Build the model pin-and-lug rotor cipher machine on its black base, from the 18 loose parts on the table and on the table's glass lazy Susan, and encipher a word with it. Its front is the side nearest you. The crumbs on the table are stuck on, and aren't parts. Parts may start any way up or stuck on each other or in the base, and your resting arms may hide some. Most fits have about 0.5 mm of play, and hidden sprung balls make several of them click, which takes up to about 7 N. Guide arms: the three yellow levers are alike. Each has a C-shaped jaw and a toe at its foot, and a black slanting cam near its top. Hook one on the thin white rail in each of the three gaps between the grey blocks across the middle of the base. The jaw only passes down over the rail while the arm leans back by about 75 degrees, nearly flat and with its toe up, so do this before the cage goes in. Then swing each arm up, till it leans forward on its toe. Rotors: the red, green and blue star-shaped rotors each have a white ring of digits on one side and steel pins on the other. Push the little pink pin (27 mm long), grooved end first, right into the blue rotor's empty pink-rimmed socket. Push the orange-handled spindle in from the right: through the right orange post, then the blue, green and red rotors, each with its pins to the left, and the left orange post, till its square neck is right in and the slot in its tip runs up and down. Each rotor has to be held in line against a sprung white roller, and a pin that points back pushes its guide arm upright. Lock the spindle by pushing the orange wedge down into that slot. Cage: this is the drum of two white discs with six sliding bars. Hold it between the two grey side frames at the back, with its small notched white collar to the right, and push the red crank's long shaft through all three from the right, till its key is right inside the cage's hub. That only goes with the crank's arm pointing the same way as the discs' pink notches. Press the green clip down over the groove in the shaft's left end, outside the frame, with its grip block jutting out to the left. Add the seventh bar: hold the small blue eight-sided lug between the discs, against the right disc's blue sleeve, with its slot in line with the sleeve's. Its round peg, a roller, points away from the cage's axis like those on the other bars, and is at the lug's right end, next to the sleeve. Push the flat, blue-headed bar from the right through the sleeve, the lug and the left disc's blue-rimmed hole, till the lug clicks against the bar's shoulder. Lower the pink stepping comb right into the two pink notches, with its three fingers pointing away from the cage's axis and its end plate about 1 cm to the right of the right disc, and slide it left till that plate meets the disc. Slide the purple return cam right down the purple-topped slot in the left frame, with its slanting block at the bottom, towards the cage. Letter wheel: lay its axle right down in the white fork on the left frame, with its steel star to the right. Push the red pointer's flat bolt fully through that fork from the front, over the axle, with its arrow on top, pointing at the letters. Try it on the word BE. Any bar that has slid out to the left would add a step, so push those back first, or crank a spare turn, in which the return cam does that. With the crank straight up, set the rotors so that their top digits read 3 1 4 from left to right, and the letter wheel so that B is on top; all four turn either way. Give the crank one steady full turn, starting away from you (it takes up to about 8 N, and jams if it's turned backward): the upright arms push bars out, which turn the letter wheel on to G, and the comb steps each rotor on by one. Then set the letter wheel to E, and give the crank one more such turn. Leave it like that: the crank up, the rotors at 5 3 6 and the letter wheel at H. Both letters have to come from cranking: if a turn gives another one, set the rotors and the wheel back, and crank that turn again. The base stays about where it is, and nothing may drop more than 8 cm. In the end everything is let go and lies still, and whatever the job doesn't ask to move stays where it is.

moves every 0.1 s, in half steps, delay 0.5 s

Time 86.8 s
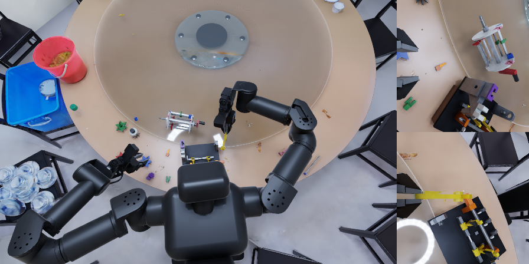C571 R533757341507588454408524530008e597689319 L426764309542582540570499428037e377673220

R430530492494482516492
R456518495496490510492e456504511
R464526491500490508492e460498509
R462538489504484506492
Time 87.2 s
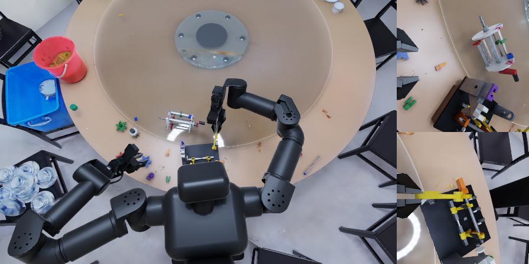C571 R521759343503585448404516521008e585691324 L426764309542582540570499428037e377673220

R451548477502480508492
R468532485500488506492
R478532487502492504492
R480536489504490504492
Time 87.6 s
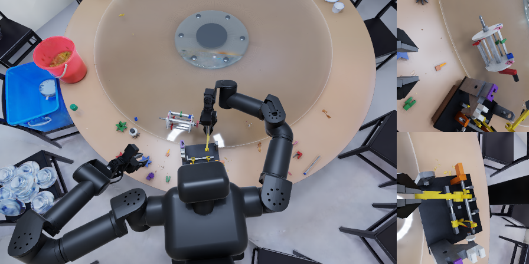C571 R510764342500584446401507511008e575696327 L426764309542582540570499428037e377673220

R477536483500490502492
R484532488500492502492
R488526492502494502492
R492522494
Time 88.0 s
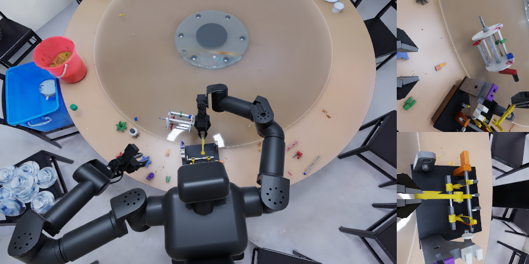C571 R503771339502585448400503501008e567699328 L426764309542582540570499428037e377673220

R494518496
R498516498500498500492
R498512498
R498510498
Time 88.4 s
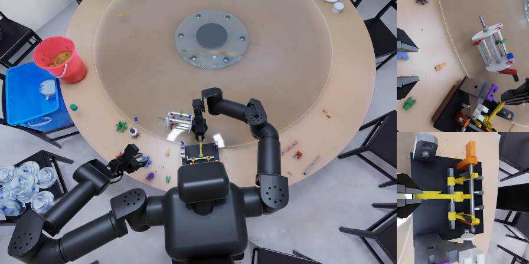C571 R499778336504586449400501494008e562703328 L426764309542582540570499428037e377673220

R498510498
R498512498
R498512498500498500492
R498506498
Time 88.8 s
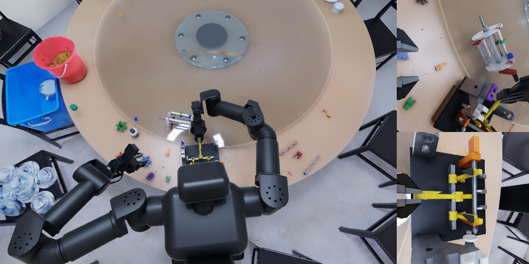C571 R498781335504586450400501493008e560705327 L426764309542582540570499428037e377673220

hold
hold
hold
R500506502
